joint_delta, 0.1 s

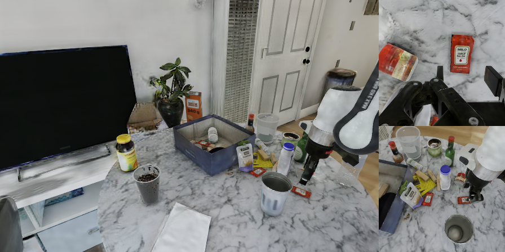R joints -24 19 7 -155 -11 181 -17, 401 -98 71, 10 0 -100, -16 99 -1, 57. Camera 268 608 587, 65 -62 -45, -70 -71 -2

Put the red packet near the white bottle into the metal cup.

R517546489522504517508499
